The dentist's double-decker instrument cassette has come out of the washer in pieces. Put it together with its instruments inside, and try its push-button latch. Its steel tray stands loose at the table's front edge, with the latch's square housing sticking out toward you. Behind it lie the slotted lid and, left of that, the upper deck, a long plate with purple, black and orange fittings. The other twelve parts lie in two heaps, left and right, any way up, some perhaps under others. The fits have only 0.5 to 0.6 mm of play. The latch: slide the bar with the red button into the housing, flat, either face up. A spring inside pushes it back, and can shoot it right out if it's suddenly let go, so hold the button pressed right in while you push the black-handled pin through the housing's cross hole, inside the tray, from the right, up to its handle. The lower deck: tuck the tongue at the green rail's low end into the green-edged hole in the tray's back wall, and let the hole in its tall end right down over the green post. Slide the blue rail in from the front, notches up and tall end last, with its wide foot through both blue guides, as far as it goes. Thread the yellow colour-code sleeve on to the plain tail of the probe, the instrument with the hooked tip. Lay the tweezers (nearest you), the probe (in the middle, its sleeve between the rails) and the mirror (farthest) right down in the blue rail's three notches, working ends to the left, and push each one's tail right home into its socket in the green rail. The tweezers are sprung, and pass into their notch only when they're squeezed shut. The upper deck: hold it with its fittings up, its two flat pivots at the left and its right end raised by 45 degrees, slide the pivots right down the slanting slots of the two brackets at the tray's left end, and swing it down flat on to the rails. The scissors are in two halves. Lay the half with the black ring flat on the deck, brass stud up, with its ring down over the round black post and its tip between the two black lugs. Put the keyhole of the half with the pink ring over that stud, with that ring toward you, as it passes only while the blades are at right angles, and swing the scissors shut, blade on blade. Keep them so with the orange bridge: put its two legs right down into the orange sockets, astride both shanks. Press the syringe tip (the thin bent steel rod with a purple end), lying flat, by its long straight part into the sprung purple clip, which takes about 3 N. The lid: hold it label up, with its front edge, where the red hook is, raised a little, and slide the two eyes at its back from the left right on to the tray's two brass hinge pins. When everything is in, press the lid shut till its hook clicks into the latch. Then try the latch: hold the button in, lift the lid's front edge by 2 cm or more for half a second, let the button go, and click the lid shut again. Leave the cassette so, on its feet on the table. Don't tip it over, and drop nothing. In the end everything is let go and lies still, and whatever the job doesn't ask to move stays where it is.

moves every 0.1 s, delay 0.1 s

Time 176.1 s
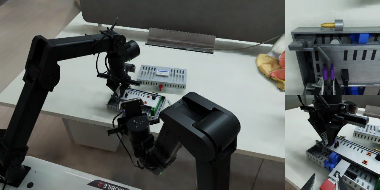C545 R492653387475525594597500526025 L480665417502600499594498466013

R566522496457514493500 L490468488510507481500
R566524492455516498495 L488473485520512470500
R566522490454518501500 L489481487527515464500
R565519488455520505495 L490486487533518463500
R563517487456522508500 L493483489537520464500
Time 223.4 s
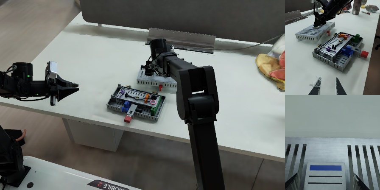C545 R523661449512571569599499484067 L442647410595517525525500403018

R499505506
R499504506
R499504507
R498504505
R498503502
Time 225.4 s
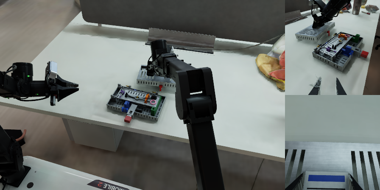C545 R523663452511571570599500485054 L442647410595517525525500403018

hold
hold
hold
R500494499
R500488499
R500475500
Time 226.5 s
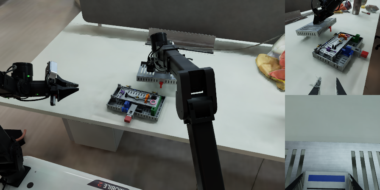C545 R523658450511575566599499485054 L442647410595517525525500403018

R501484506505501500490
R501485507506501500490
R501486506505501500490
R501488504504501500490
R500493502
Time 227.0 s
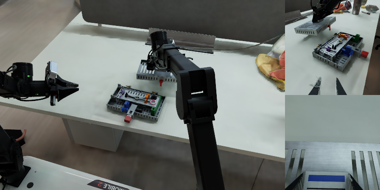C545 R523655451511572568599499485054 L442647410595517525525500403018

R500497501
hold
hold
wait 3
R491493491498501501490
R481486481496502503490
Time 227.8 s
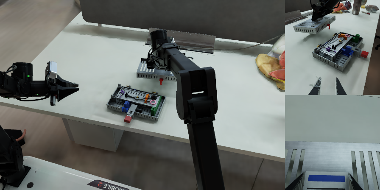C545 R523654451512572569599499484054 L442647410595517525525500403018

R473482474494502504490
R479487481495502504490
R482494479493504503490
R482499475491506502490
R477499470490506502490
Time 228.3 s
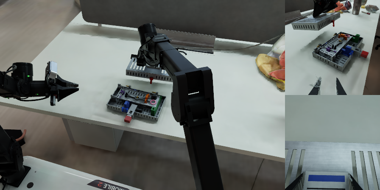C545 R513646442510576564598503481054 L442647410595517525525500403018

R480500477492504502490
R482504476492504502490
R482506474491506500490
R478507469490507500490
R480507475492505500490
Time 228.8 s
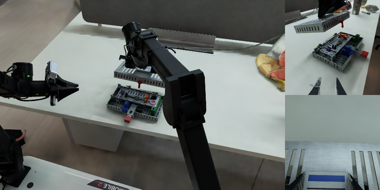C545 R502644432511582556596504474054 L442647410595517525525500403018

R484513477493504499490
R489516479493504497490
R490515480494504497490
R489513482495503498490
R494512487496503498490
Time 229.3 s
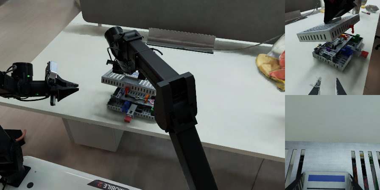C545 R492645423512585550595504470054 L442647410595517525525500403018

R501514492496503497490
R505516496497502497490
R506519497497501497490
R504517497497501497490
R503511499
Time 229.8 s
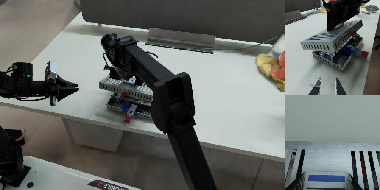C545 R491650420514587548595502468054 L442647410595517525525500403018

R504511499
R504513498
R504510497
R504505498
R504504498
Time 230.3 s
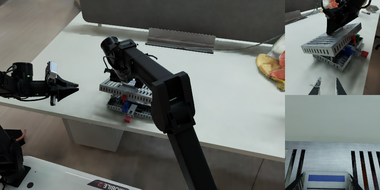C545 R490653420514587548595502468054 L442647410595517525525500403018

R504503498
R504503498
R504503498
R504503498
R503502498
R502502499
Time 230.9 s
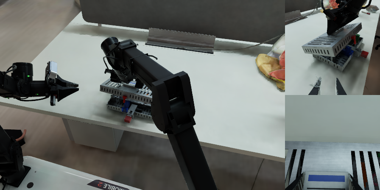C545 R491653420515587547595501468054 L442647410595517525525500403018

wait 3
R500503499
R500504499
R500505499
R500503500
R500502500
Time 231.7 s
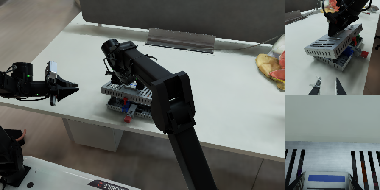C545 R492655419517587546595499467054 L442647410595517525525500403018

R500500500
hold
hold
hold
hold
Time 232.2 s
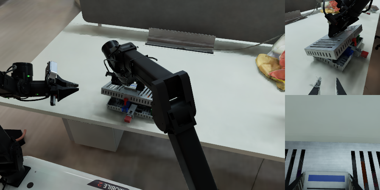C545 R492655419516587547595500467054 L442647410595517525525500403018

R501499500
R502498500
R503498499
R504499498
R504499498
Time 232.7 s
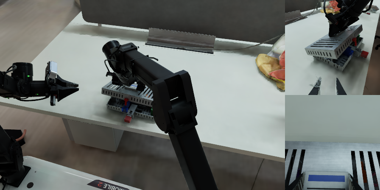C545 R493655419516587547594500467054 L442647410595517525525500403018

R504499498
R504499498
R504499498
R504499498
R504500498
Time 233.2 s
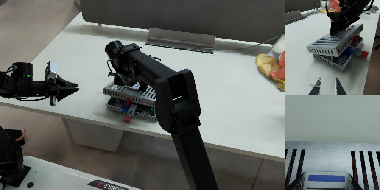C545 R495655418516587547594500467054 L442647410595517525525500403018

R504500498
R505500498
R506500497
R506500497
R503500499
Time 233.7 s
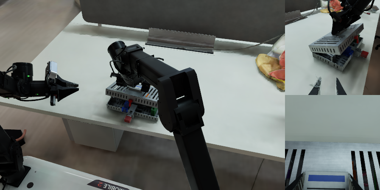C545 R497655418516587547595500467054 L442647410595517525525500403018

hold
hold
hold
R500501498503499499490 L516509485497496508495
R499503497507499497490 L531518469494492515495
R498504497509500496490 L538523463494487517492
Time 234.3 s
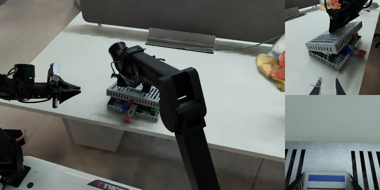C545 R497655417516585550595500468054 L446649405594523525526500403016

R498504497509500496490 L536524467495483515494
R499505497510500496490 L536524469494480515494
R499505497510500496490 L535523470493478516500
R499505498509500496490 L534523470496476513495
R499504498509500496490 L533524469499475509500
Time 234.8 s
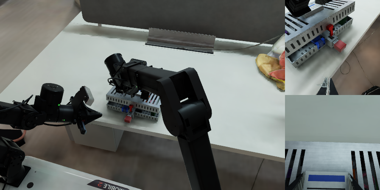C545 R496657415521576562595500468054 L467661384578549538543502410001

R499504498508500497490 L527518478506477492500
R499504499508500497490 L523509488513480476500
R499504499507500497490 L519496503512486475500
R499504499507500497490 L518483512508492479500
R499506499505500498490 L514486515501495493500
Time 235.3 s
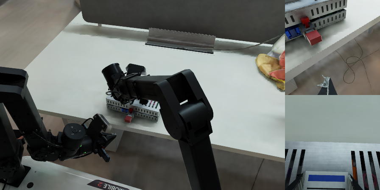C545 R496659414524567571595500468054 L479671374572537559562503422000

R499509499504500498490 L508496513496497506500
R499512499 L505503510499498503500
R499514499501500499490 L501510508504499496500
R498512499 L504504509505499493500
R498512499 L509493510504499493500
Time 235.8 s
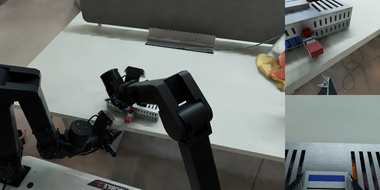C545 R496660414526561575595500468054 L483672378572535560564502423000

R498512499 L506494507502499497500
R498512499 L501499504
R498512499 L499499503
R498512499 L499499503
R498511499 L498499503
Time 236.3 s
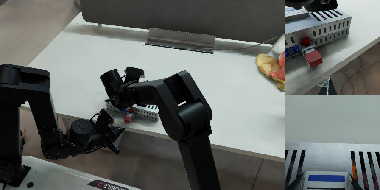C545 R496660414526560575594500467054 L485670380573531561564500423000

R498511499 L498499503
R498511499 L499499502
R498511499 L499499502
R498511499
R498511499
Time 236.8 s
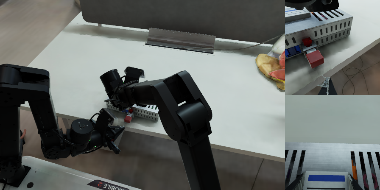C545 R496660414526560575594500467054 L485670380573531561564501423000

R498512499
R499511499
R499511499
R498509499 L502499507
R499508499497499501490 L504499512
R499508499497499501490 L504501509500500500500
R499507499497499501490 L503503506
R499506499497499502490 L503503506
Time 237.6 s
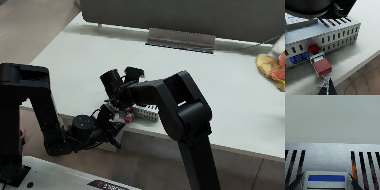C545 R496660414526560575594500467054 L486669385572529563566501425000

R499506499497499502490 L504503507
R499506499497499502490 L503504504
R499504499496499502490 L502504503
R499503500496499502490 L502504504
R499502499496499502490 L503503505
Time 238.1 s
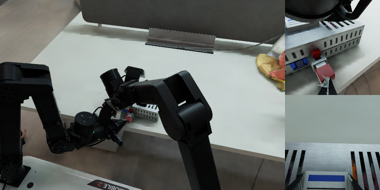C545 R496660414526561575595500467054 L487669387572529563566500424000

R499500499497499501490 L502503507
L501503504
R499502499 L500503502
R499502499 L500503503
R499501499 L500503503
